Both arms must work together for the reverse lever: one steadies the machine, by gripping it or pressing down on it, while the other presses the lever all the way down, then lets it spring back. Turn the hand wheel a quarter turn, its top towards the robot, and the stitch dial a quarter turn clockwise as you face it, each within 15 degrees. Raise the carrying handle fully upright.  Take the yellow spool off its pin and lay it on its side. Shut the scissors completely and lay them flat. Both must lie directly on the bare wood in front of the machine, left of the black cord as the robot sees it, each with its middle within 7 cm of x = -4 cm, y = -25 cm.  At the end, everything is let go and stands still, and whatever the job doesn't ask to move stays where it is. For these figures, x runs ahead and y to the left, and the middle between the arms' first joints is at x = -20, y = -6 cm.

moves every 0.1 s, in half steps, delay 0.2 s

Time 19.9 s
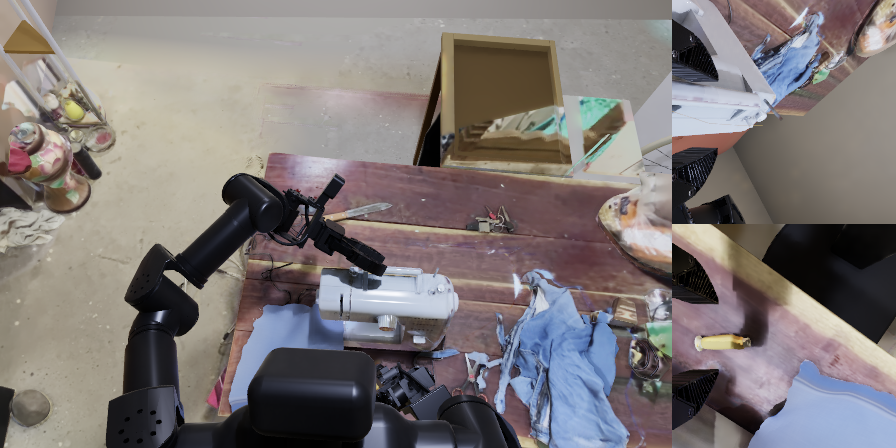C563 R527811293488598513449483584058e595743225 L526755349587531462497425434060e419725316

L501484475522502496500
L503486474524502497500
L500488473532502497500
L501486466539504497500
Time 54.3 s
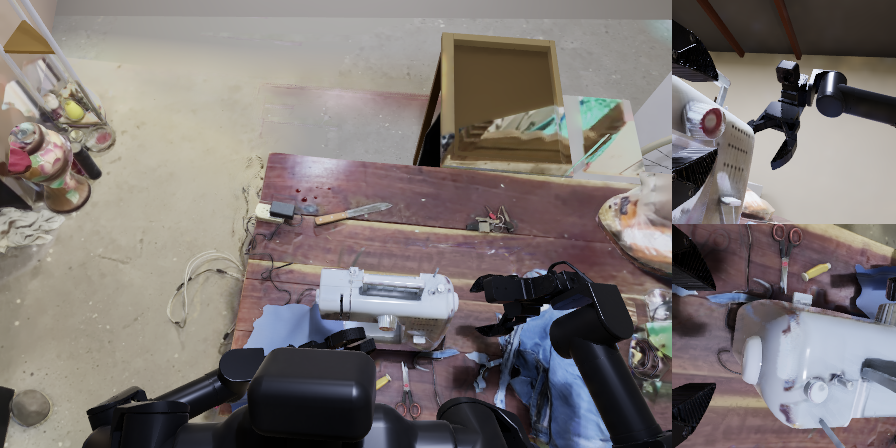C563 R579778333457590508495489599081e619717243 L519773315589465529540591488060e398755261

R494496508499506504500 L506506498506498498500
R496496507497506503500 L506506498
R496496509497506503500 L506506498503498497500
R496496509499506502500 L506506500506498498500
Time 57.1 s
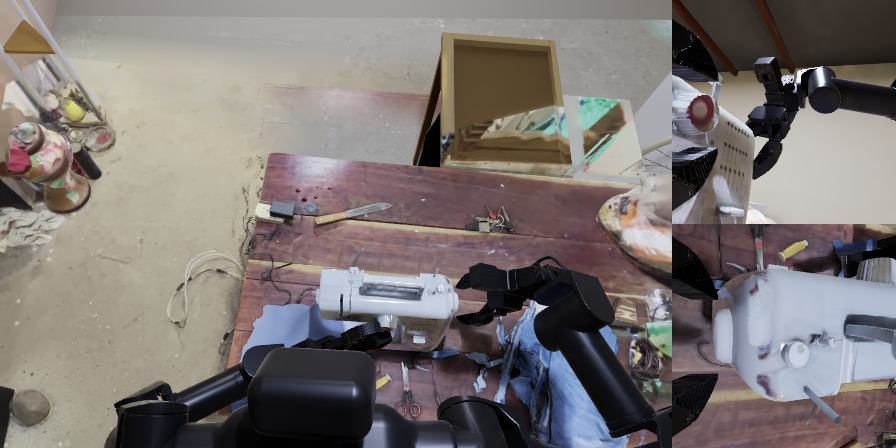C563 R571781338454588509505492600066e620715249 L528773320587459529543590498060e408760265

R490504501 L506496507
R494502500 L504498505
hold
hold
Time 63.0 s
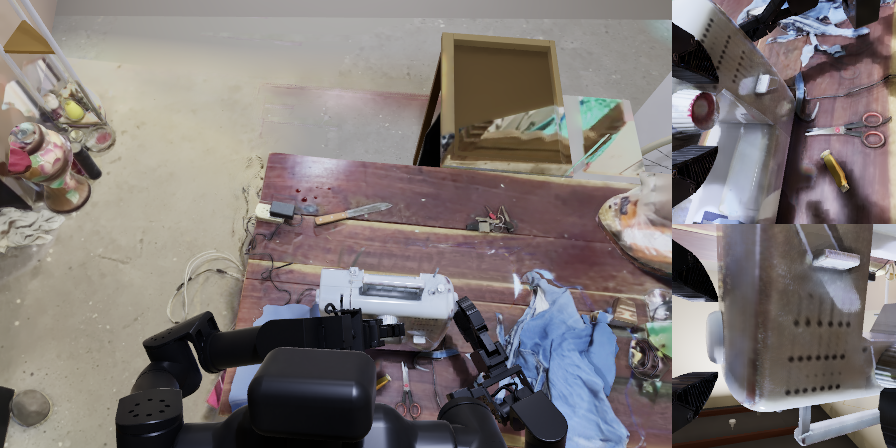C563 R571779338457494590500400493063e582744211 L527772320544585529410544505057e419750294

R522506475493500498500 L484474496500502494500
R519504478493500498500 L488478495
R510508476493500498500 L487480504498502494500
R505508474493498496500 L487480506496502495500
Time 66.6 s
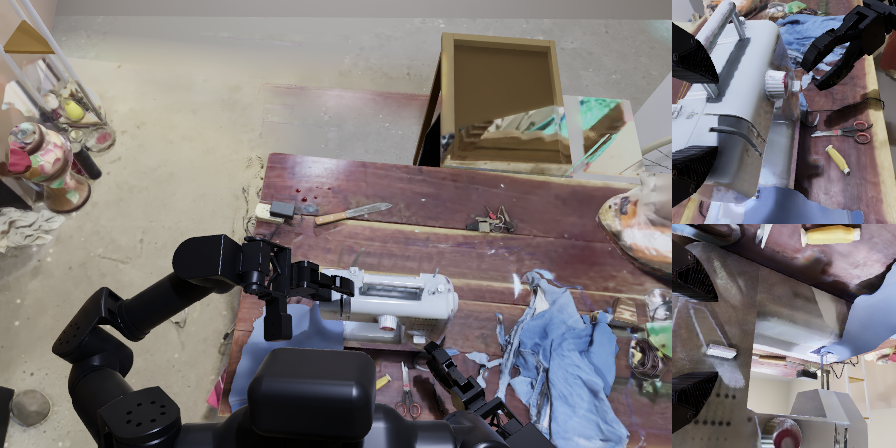C563 R553795312452541578478409535063e582724193 L502758335564577506423564504057e390732295

R496504507 L499506502
R496504509 L499506502
R496504507 L499508502
R496506507 L499508502
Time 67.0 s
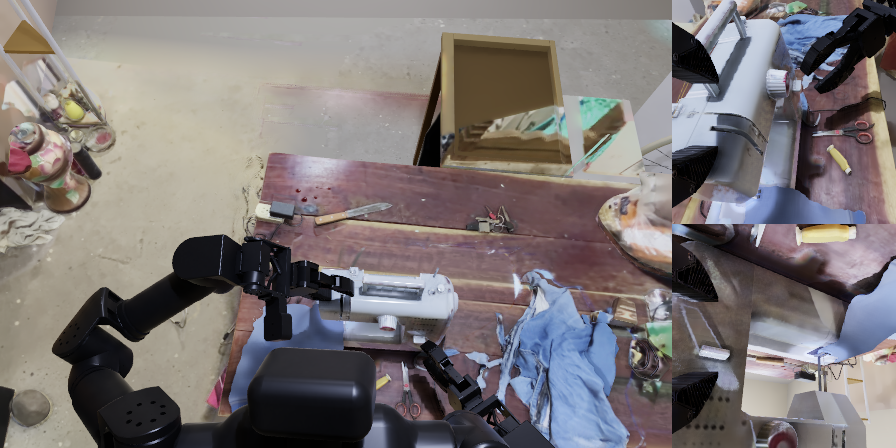C563 R551795313452541577479409535063e582725194 L502759336564577507423564504057e390732295

R498506507499500498500 L498508501
R498506507 L498510501
R498506507 L498512501
R496506507 L496514501
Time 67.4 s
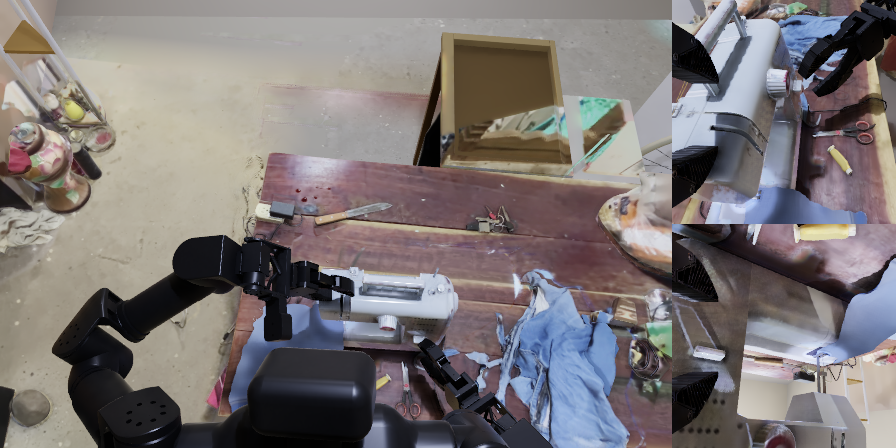C563 R550796314452542577478409536063e582726195 L503759336565576507424564504057e390732295

R498506507498500499500 L496516501
R500504506e508500506 L496516501
R501500504 L494516502
L494516502
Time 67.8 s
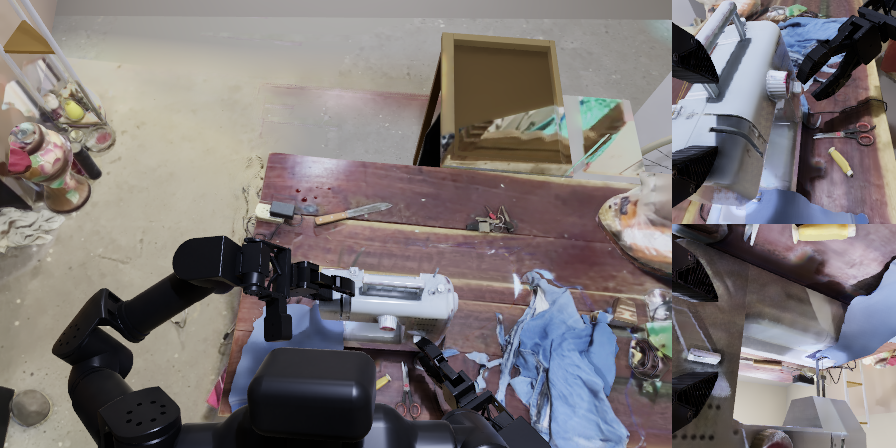C563 R550797315452543577478410537063e582727195 L503759336565576507424565505057e390732295

L494516502
L494516502
L494516502
L494516502
L494516502
L494516502
L494516502
L494516502
L494516502
L494516502
R501508502 L494516502
R501516502 L494516502
R501520502 L494516502
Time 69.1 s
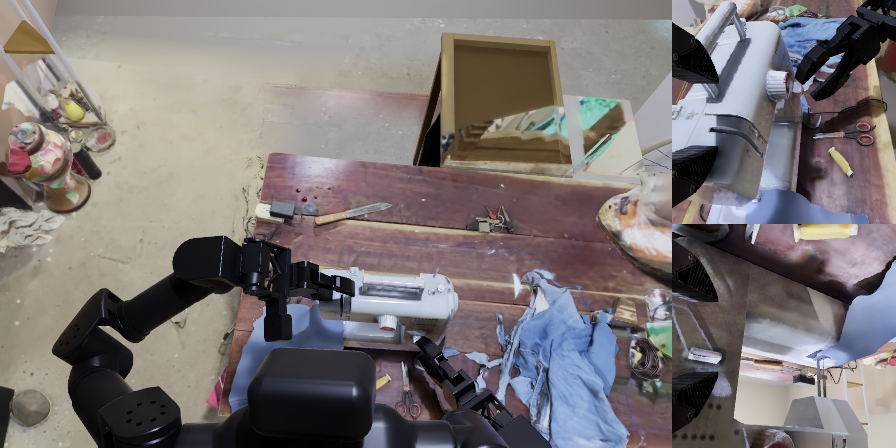C563 R550798316452543577478410537063e583727196 L503759336565576507424565505057e390732294

R499518504 L494516502
R499516504 L494516502
R499514502 L494516502
R500516500 L494516502
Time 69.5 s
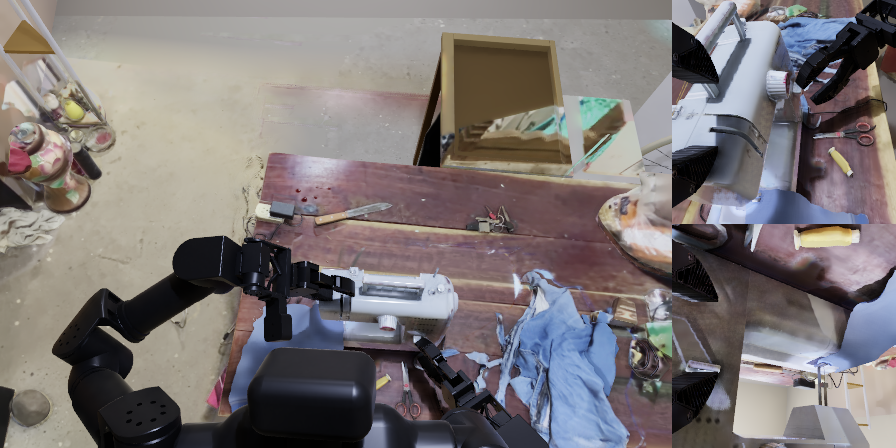C563 R550801316452542577478409536063e583729197 L503759336565576507424565505057e390732294

R500516500 L494516502
R500514500 L494516502
R500514500 L494516502
R500514500 L494516502
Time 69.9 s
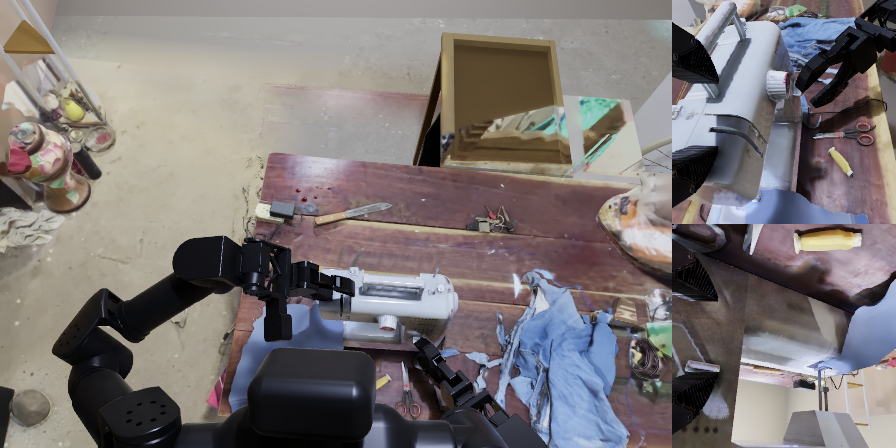C563 R550803316452542577478409536063e583730198 L503759336565576507424565505057e390732294

R500514500 L494516502
R500514500 L494516502
R500510500 L494516502
R502510499 L494516502
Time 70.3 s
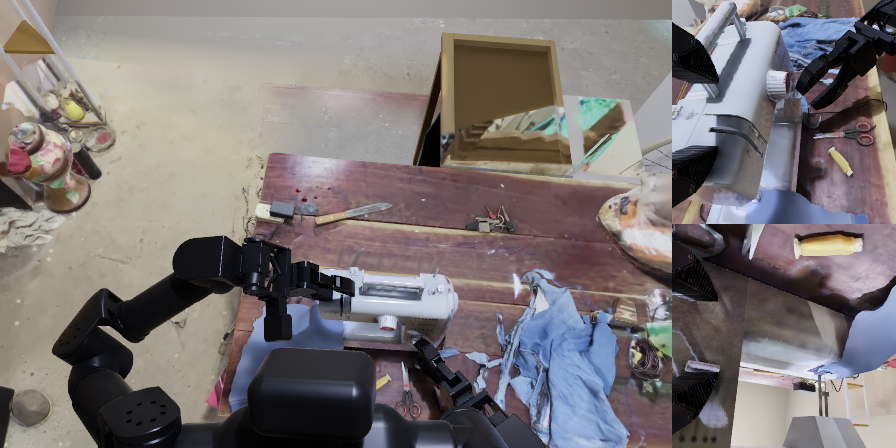C563 R550805316452542577478409536063e583731198 L503759336565576507424565505057e390732294

R501512498 L494516502
R501516498 L494516502
R501518498 L494516502
R501520498 L494516502
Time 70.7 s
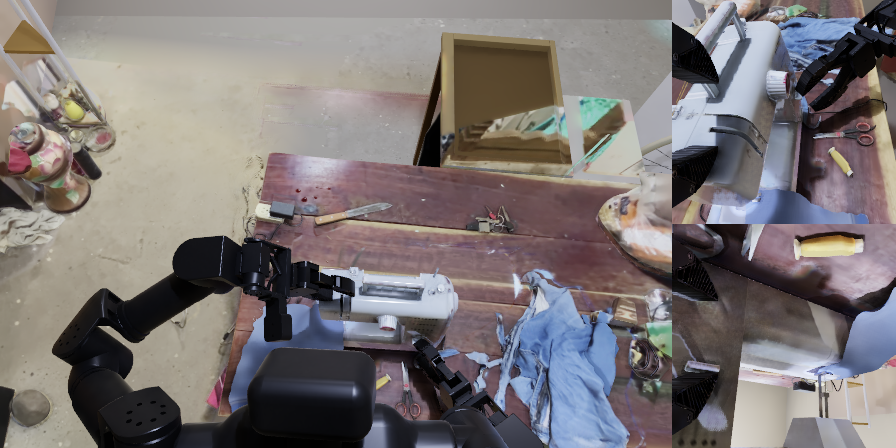C563 R549805316452541577479409535064e583731199 L503759336565576507424565505057e390732294

R503520495 L494516502
R502520493 L494516502
R502518493 L494516502
R502518493 L494516502
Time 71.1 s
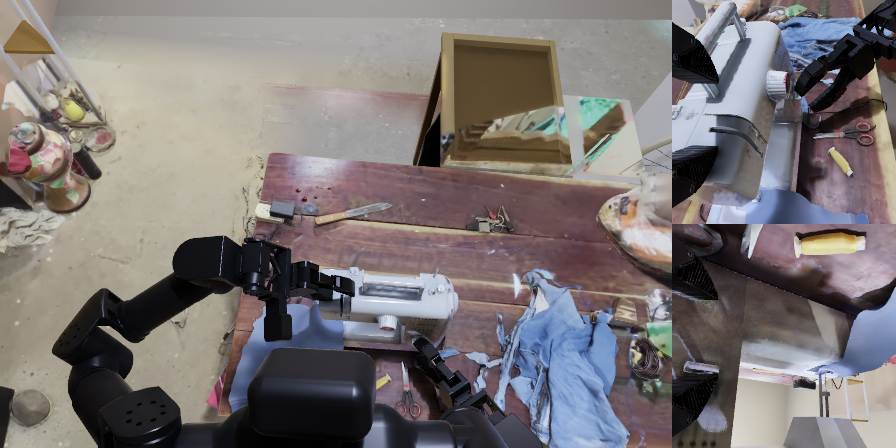C563 R549806317451540578479408534066e583732199 L503759336565576507424565505057e390732294

R502518493 L494516502
R502518493 L494516502
R504518493 L494516502
R504518493 L494516502
R502518493 L494516502
R502518493 L494516502
R504518493 L494516502
R504518493 L494516502
R504518493 L494516502
R504518493 L494516502
R504506493 L494516502
R504494493 L494516502
R502484493 L494516502
R503484495 L494516502
R503484495 L494516502
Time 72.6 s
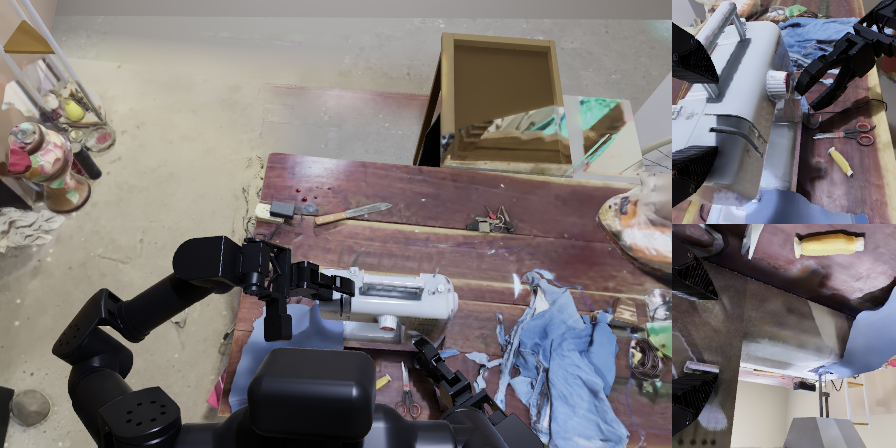C563 R549804317452542577478409536065e583731198 L503759336565576507424565505057e390732294

R503480495 L494516502
R501476498 L494516502
R501482498 L494516502
R503482495 L492504502
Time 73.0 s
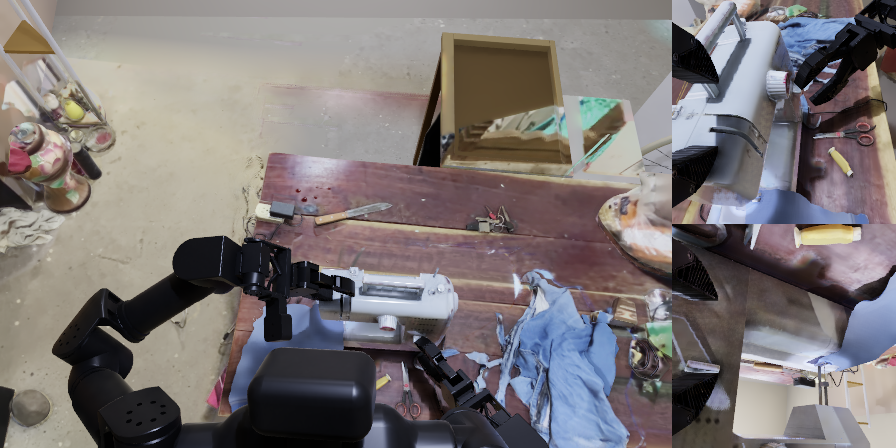C563 R550800316452543577478410537064e583728197 L503759336565576507424565505057e390732295

R505484488 L490492501
R504482486 L488480503
R504480484 L493470504
R504480484 L493466506
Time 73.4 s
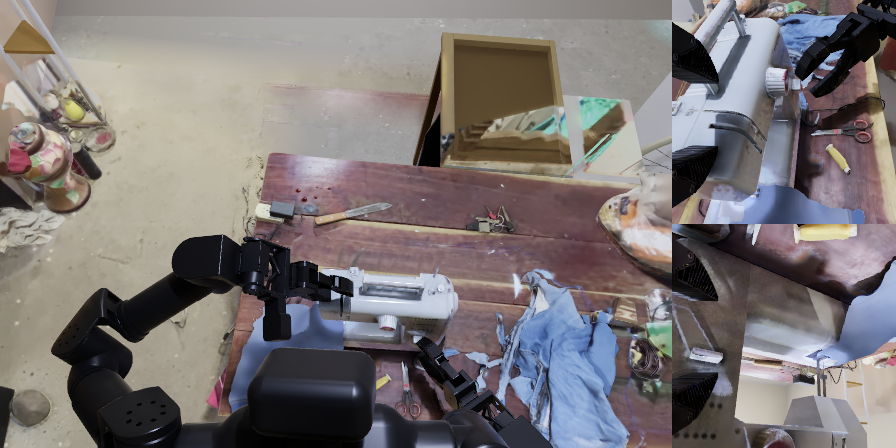C563 R550796314452543576478410537064e583725195 L502758335564577506423564503057e390731295

R504480486 L493470504
R505480488 L493468504
R506480486 L495468504
R506480486 L493466504
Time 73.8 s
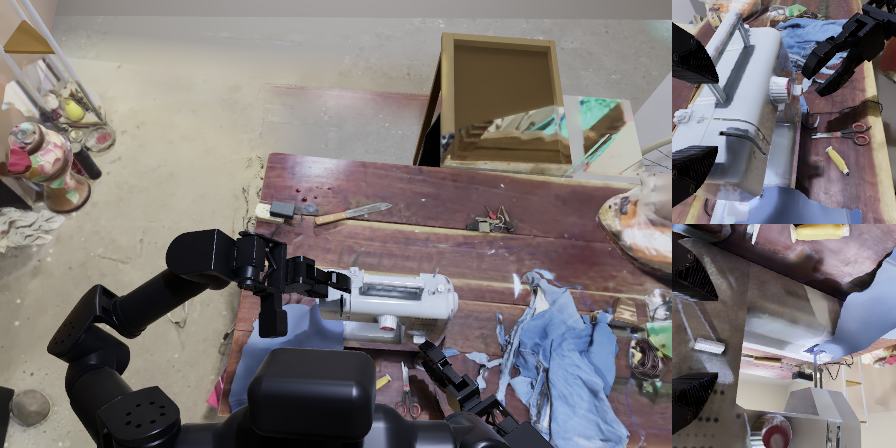C563 R551792312452543576478410537064e583721192 L500752335564577506423564503057e389729296

R504482486 L493468504
R504480486 L493466504
R504482486 L495468504
R504488491e507480496 L497480505
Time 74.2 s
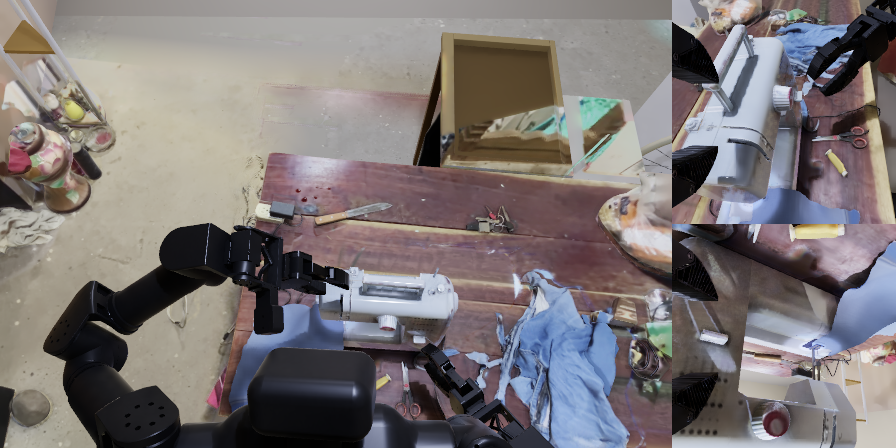C563 R551789309452543577478410537064e583717190 L499746335564577506423564503057e389727297

R501496498e508488500 L499492504
hold
hold
hold
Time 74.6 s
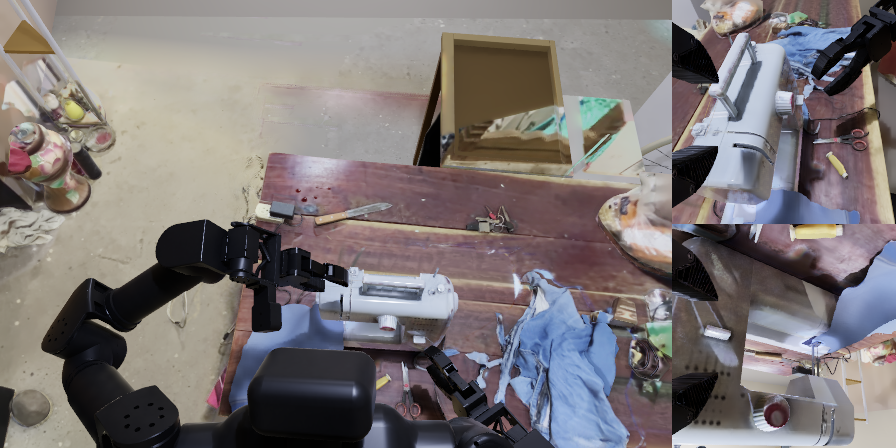C563 R552787308452543577478410537064e583715190 L499744336564577506423564504057e388726298

hold
hold
hold
hold
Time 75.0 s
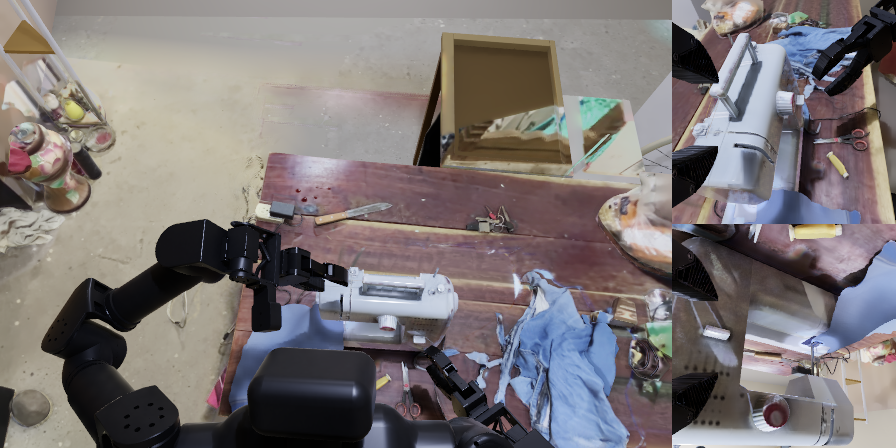C563 R552787308452543577478410537064e583715190 L499744336564577507423564504057e388726298

hold
hold
hold
hold
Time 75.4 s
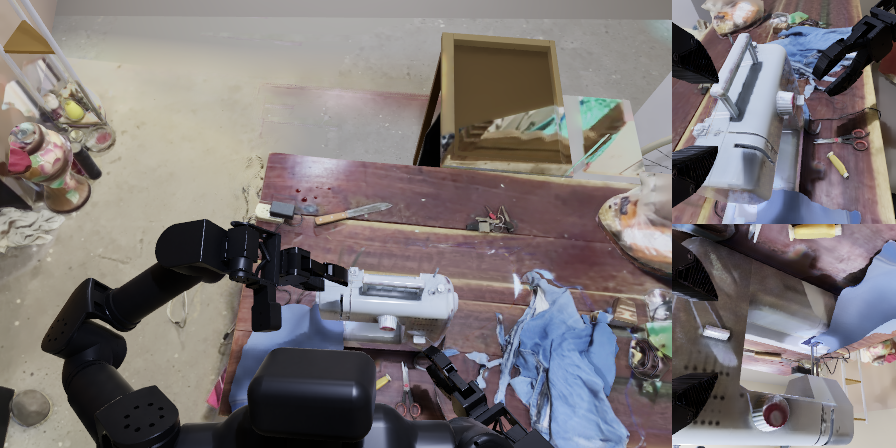C563 R552787308452543577478410537064e583715190 L499744336564577507423564504057e388726298

hold
hold
hold
hold
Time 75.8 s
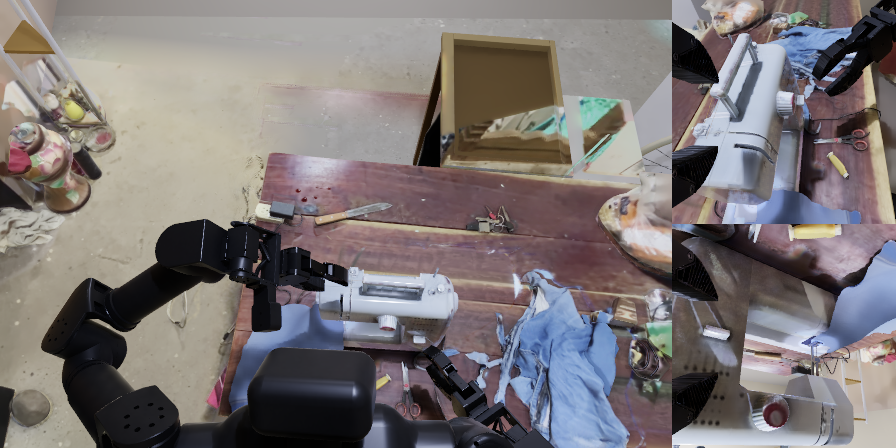C563 R552787308452543577478410537064e583715190 L499744336564577507423564504057e388726298

done
